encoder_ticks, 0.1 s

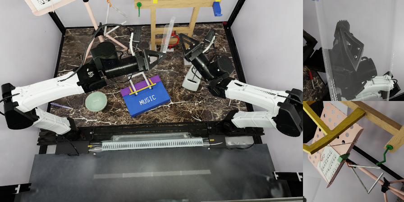R joints 48 66 35 52 5 59, 281 -138 370, 72 60 35, 54 -17 -83, 95. L joints -66 83 76 5 7 -56, 174 -45 405, 28 -96 -2, -52 -17 84, 46. Camera -189 -3 878, 38 -1 -92, -4 -100 -1
2592,2799,2450,2637,2104,2718,95,1297,2988,2909,2110,2128,1405,46

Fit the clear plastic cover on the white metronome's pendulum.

2654,2787,2437,2694,2133,2776,95,1298,2984,2919,2113,2129,1408,0
